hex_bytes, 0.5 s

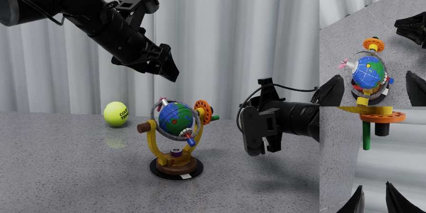R 187 273 771, -37 23 90, -17 -97 18, 23. L -5 161 693, 56 61 56, 71 1 -71, 69. Camera 391, 0 32 95, 100 0 0

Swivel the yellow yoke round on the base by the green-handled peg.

done
